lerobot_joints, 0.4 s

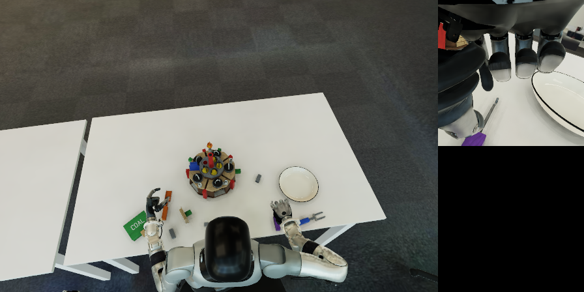R joints 27 -85 25 -39 -42 32 -4, 222 -224 64, 20 -9 -98, -95 -25 -17, 31, tips -13 -75 136, -14 -118 135, 2 -82 86, 16 -84 82, 28 -86 76. L joints 17 19 20 -4 -14 2 -10, 297 258 116, 71 -69 15, 70 71 -5, 49, tips 13 66 138, 10 129 135, 17 82 84, 30 83 78, 44 87 71. Camera -136 10 1121, 56 0 -83, -2 -100 -2
{"right_j1.pos": 26.8, "right_j2.pos": -84.8, "right_j3.pos": 24.9, "right_j4.pos": -38.7, "right_j5.pos": -42.0, "right_j6.pos": 32.3, "right_j7.pos": -3.8, "right_grip.pos": 40, "right_thumb_x.pos": -12.6, "right_thumb_y.pos": -75.0, "right_thumb_z.pos": 136.0, "right_index_x.pos": -13.7, "right_index_y.pos": -118.4, "right_index_z.pos": 134.5, "right_middle_x.pos": 1.6, "right_middle_y.pos": -82.4, "right_middle_z.pos": 85.8, "right_ring_x.pos": 15.6, "right_ring_y.pos": -84.0, "right_ring_z.pos": 81.6, "right_little_x.pos": 28.3, "right_little_y.pos": -86.4, "right_little_z.pos": 75.8, "left_j1.pos": 16.9, "left_j2.pos": 18.7, "left_j3.pos": 19.8, "left_j4.pos": -4.5, "left_j5.pos": -14.2, "left_j6.pos": 2.0, "left_j7.pos": -10.5, "left_grip.pos": 64, "left_thumb_x.pos": 13.0, "left_thumb_y.pos": 66.3, "left_thumb_z.pos": 138.3, "left_index_x.pos": 10.4, "left_index_y.pos": 129.0, "left_index_z.pos": 135.4, "left_middle_x.pos": 17.0, "left_middle_y.pos": 81.7, "left_middle_z.pos": 84.4, "left_ring_x.pos": 30.2, "left_ring_y.pos": 83.3, "left_ring_z.pos": 78.2, "left_little_x.pos": 43.8, "left_little_y.pos": 86.8, "left_little_z.pos": 71.1}

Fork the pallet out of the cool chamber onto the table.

{"right_j1.pos": 47.1, "right_j2.pos": -99.2, "right_j3.pos": 10.4, "right_j4.pos": -30.5, "right_j5.pos": -26.9, "right_j6.pos": 27.3, "right_j7.pos": -21.4, "right_grip.pos": 44, "right_thumb_x.pos": -12.6, "right_thumb_y.pos": -75.0, "right_thumb_z.pos": 136.0, "right_index_x.pos": -13.6, "right_index_y.pos": -118.2, "right_index_z.pos": 134.5, "right_middle_x.pos": 1.6, "right_middle_y.pos": -82.4, "right_middle_z.pos": 85.9, "right_ring_x.pos": 15.6, "right_ring_y.pos": -84.0, "right_ring_z.pos": 81.6, "right_little_x.pos": 28.3, "right_little_y.pos": -86.4, "right_little_z.pos": 75.8, "left_j1.pos": 16.9, "left_j2.pos": 18.7, "left_j3.pos": 19.8, "left_j4.pos": -4.5, "left_j5.pos": -14.2, "left_j6.pos": 2.0, "left_j7.pos": -10.5, "left_grip.pos": 62, "left_thumb_x.pos": 12.8, "left_thumb_y.pos": 65.8, "left_thumb_z.pos": 138.4, "left_index_x.pos": 10.3, "left_index_y.pos": 129.4, "left_index_z.pos": 135.4, "left_middle_x.pos": 17.0, "left_middle_y.pos": 81.7, "left_middle_z.pos": 84.4, "left_ring_x.pos": 30.1, "left_ring_y.pos": 83.3, "left_ring_z.pos": 78.2, "left_little_x.pos": 43.8, "left_little_y.pos": 86.8, "left_little_z.pos": 71.1}
